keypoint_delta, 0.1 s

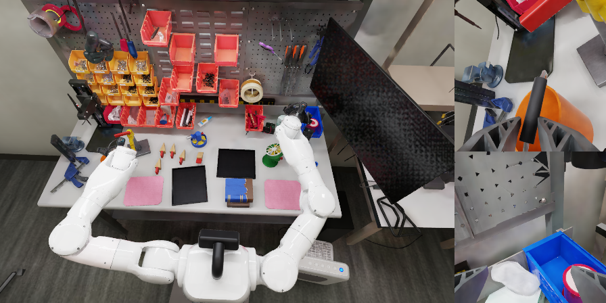R 382 917 844, 44 42 79, 85 11 -52, 66. L -556 989 631, -54 65 54, 79 61 5, 13. Camera 1198, 1 84 54, 100 -1 0

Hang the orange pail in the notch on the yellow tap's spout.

R500500500504501498496500502 L499462483505501502525517508
